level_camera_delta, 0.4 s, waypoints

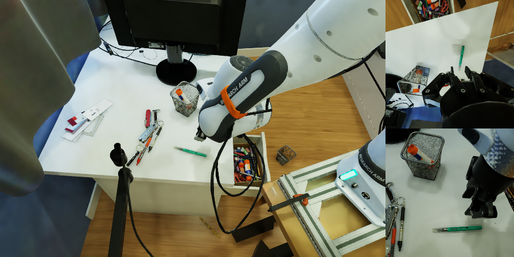R 23 694 454, -27 96 6, -27 -2 -96, 41. Camera 800, 0 83 57, 100 0 0

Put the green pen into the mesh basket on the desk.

R515532466499504491501
